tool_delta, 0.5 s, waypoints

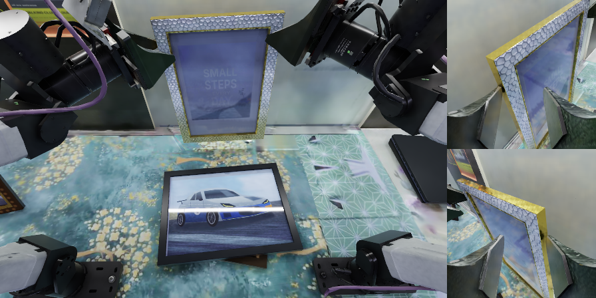R 110 178 417, -72 -14 68, 66 16 73, 51. L -120 205 409, 73 -19 66, 69 15 -71, 51. Camera 548, 1 78 63, 100 -1 0

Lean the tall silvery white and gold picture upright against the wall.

R506492521514504500499 L514502520494510503499
